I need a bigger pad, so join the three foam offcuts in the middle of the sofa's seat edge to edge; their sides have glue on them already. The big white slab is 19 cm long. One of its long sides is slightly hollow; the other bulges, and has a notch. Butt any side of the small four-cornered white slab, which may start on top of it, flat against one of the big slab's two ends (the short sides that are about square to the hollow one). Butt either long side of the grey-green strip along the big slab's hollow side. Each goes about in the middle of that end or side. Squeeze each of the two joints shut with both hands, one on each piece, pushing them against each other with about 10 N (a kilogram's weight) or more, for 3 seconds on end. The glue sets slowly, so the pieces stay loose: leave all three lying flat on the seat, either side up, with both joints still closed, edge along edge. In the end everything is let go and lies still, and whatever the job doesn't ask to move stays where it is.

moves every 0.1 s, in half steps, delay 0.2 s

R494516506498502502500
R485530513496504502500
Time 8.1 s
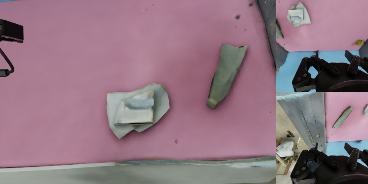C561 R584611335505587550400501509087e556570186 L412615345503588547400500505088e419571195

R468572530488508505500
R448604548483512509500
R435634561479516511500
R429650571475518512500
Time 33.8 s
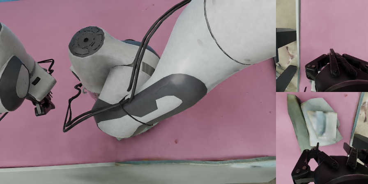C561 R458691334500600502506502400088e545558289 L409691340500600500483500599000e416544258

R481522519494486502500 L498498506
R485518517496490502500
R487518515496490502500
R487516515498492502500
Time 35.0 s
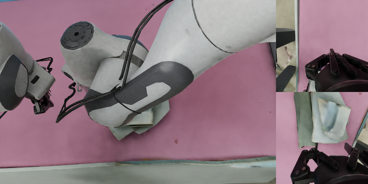C561 R454695337500600500517499401087e543563296 L409690341499600501482499598000e416544258

R504496500
R504496500
R504508498
R504520496
R507542490
R505564484
R515564483
R527556486498506504500
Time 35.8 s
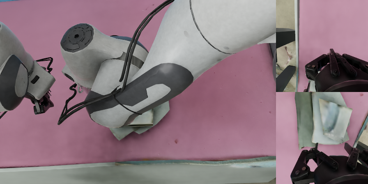C561 R455697337501600501518501402087e542563296 L409690341499600500482499598000e416544258

R539536493498506504500
R546520497498506504500
R542508497500506504500
R540502497
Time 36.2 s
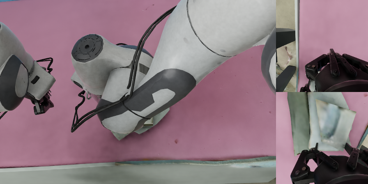C561 R459704336502600500518500402087e541565298 L409691341499600500482500598000e416544258

R531498494
R521496493
R515494491
R511494493
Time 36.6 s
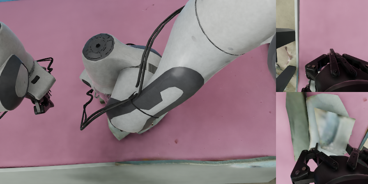C561 R464705337501600499516499401087e543565298 L409690341499600500482500598000e416544258

R511496493
R511496493
R511496493500500502460
R506496494500500500460
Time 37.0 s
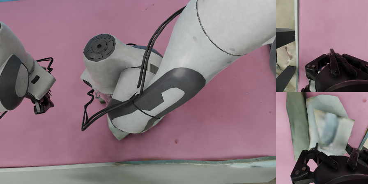C561 R464705337501600500516500401087e544564297 L409690341499600500482500598000e416544258

R502496496500500500460
R500498496498498500460
R498500498498500500460
R496500500498500500460
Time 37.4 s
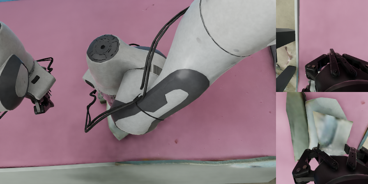C561 R465705336500600500516500401077e544563297 L409690341499600500482500598000e416544258

hold
hold
hold
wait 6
R496502500
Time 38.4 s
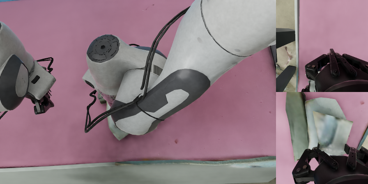C561 R465704336500600500516500401077e544563297 L409690341499600500482500598000e416544258

R496504498
R498504498
R498502498
hold
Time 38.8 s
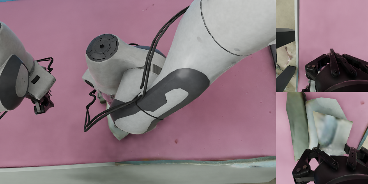C561 R465704336501600500516500401077e544563297 L409690341499600500482500598000e416544258

hold
hold
hold
R500486500 L516504497
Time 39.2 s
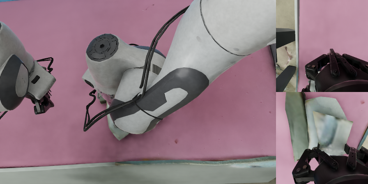C561 R465705336500600499516499401077e544563297 L409690341499600500482500598000e416544258

R500474500 L532506496
R518448505502522500490 L575514491
R539426513502544500490 L611522486500502498500
R569436521504574498490 L640532482
R591454523506598494490 L652538481
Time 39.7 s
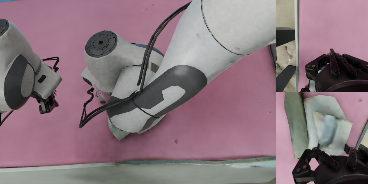C561 R464702336499600497512497401077e545562296 L414691341499600500483500598000e417544259

R605476518507612492490 L623558485
R609490516507618492490 L593574491
R607494520506620494490 L552586496
R603494523508622497490 L526590500
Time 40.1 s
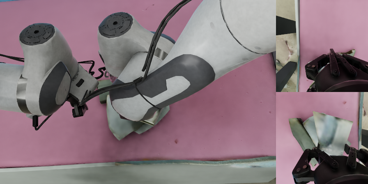C561 R475696340500600496460496408077e548557289 L438697339499600499484501599000e423544266

R599494523508622497490 L510576505
R597494523510622497490 L503558510
R595492521510622497490 L499536512
R595492521510622497490 L497518514
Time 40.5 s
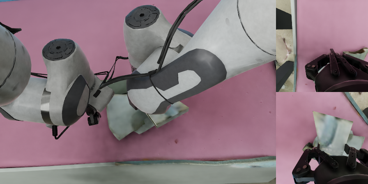C561 R487697344500600495420497440077e550554285 L442707337500600498482502598000e428546277

R593490519508624497490 L497506512
R591490519508624497490 L495500510
R591490519508622497490 L495498508
R589492518508622497490 L496498506
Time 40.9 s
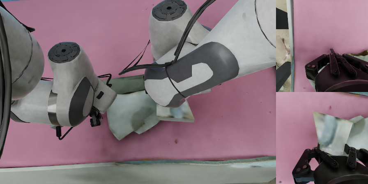C561 R501698349500600496400500504077e552552282 L442710338499600498482502598000e431548282

R589492516508622497490 L496500504
R589492516506622496490 L496500500
R583510516506620496490 L496502496
R579528516506616496490 L496502496
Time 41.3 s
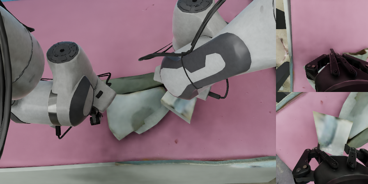C561 R514698353500600497420502560077e554552281 L442710339500600500483500599000e431548282

R552554508506584496490 L496500496
R526574500506554498490
R506574496504530498490
R498564496504516498490
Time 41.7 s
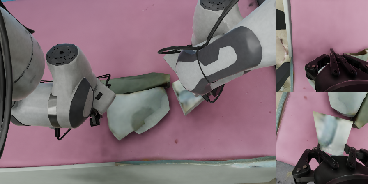C561 R523702355500600498452502588077e555552283 L442710339500600500483500599000e431548283

R500540500504510498490
R504518506506506496490
R507504511506506496490
R507498511506504496490
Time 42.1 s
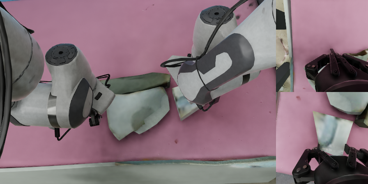C561 R523710353499600497459502591077e554556289 L441710339500600500483500599000e431548283

R507498511506504496490
R507500509506504496490
R506500504504504496490
hold
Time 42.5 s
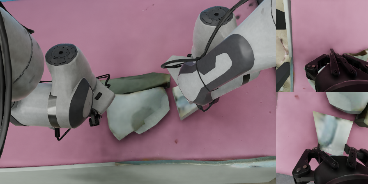C561 R523711355499600498460501591077e554556289 L441710339500600500483500599000e431548283

hold
hold
hold
hold
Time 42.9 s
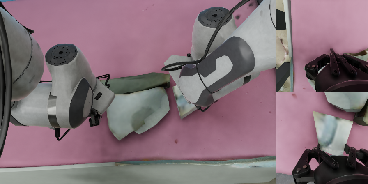C561 R523711355500600499461501592077e553556289 L441710339500600500483500599000e431548283

hold
R494504498 L508498501
R486506501 L514498503
R476506502 L522498504
R469506506 L526498506
R465506508 L530500506
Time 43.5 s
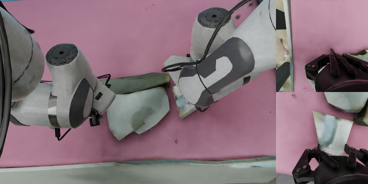C561 R522711355500600499461501592077e553556289 L442710339500600500484500599000e431548282

R467504514 L532500506
R467504514500500502490 L533500508
R469506514 L533502508
R461506511 L537502513
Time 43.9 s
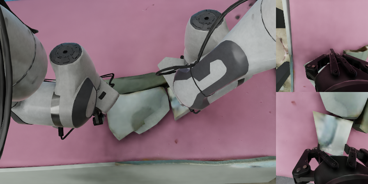C561 R518711354500600500461500592077e551557290 L445710340500600501484499599000e432548282

R451506508500500502490 L543504515498500500500
R441506508500498504490 L549504520
R427504507 L560502524500500500500
R429504505 L561502522
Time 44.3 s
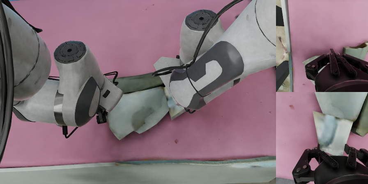C561 R516711355500600500461500592077e550557290 L447709340501600502484498599000e432548282

R430504503 L561502522
R430504501 L559502520
R430504499 L559502520
R430504499 L559500520
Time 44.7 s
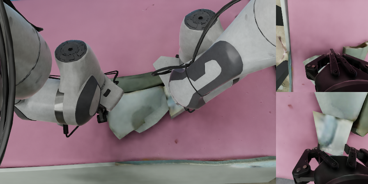C561 R516711356500600501461499592077e550557290 L447709341501600502484499599000e432549282

R430504499 L559500520
R430504499 L559500520
R430504499 L559500520
R430504497 L559500520
R430504497 L559500520
R430504497 L559500520
R430504497 L559500520
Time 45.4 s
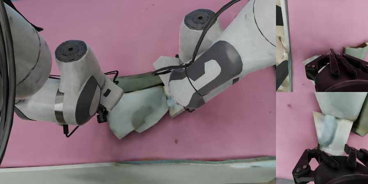C561 R516711356500600501461499592077e550557290 L447709341501600501484499599000e432549282

R430504497 L559500520
R430504497 L559500520
R430504497 L559500520
R430502497 L559500520
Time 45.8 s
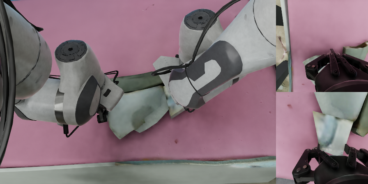C561 R516711356500600501461499592077e550557290 L447709341501600501484499599000e432549282

R430502497 L559500520
R430502497 L559500520
R430502497 L559500520
R430502497 L559500520
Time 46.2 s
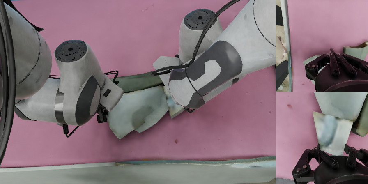C561 R516711356500600501461499592077e550557290 L447709341501600501484499599000e432549282

R430502497 L559500520
R430502497 L559500520
R430502497 L559500520
R430502497 L559500520
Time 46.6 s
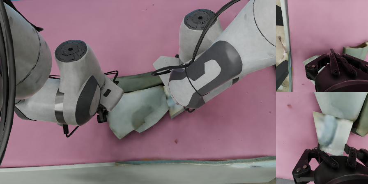C561 R516711356500600501461499592077e550557291 L447709341501600501484499599000e432549282

R430502497 L559500520
R430502497 L559500520
R430502497 L559500520
R430502497 L559500520
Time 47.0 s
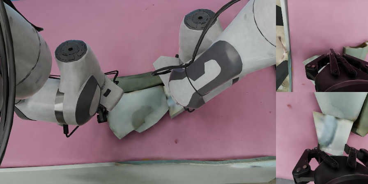C561 R516711356500600501461499592077e550557291 L447709341501600502484499599000e432549282

R430502497 L559500520
R430502497 L559500520
R430502497 L559500520
R430502497 L559500518
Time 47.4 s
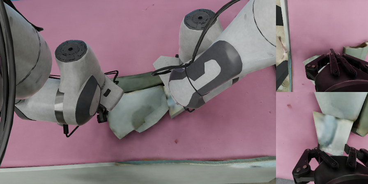C561 R516711356500600501461499592077e550557291 L447709341501600502484499599000e432549282

R430502497 L559500518
R430502497 L559500518
R430502497 L559500518
R430502497 L559500518
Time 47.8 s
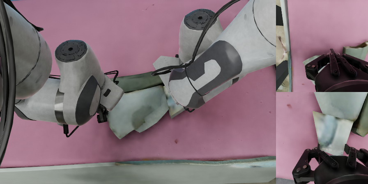C561 R516711356500600501461499592077e550557291 L447709341501600502484499599000e432549283

R430502497 L559500518
R430502495 L559500518
R454502497 L539502513
R476502498498500502490 L518504505498502500500
R490502497 L504506502496500502500
R506502498 L490506497
R504502498 L492506497
R504502498 L492506495
